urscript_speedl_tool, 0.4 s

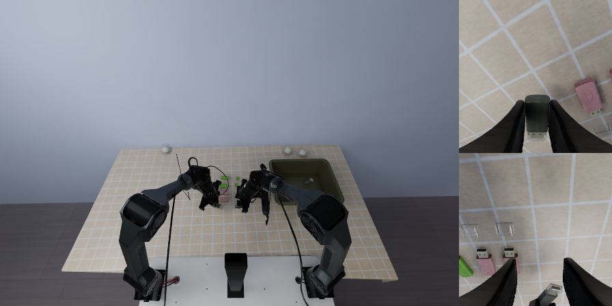R 33 802 360, -35 94 1, -3 0 -100, 41. L -76 816 361, 18 98 -10, 48 0 88, 18. Camera 866, -1 78 62, 100 1 0

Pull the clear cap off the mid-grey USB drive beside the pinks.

speedl(in_tool([0.000, 0.000, 0.000, 0.00, 0.00, 0.00]), a=5) # right
rq_move(148) # right
speedl(in_tool([-0.050, 0.023, 0.025, -0.14, -0.09, -0.66]), a=5) # left
rq_move(255) # left
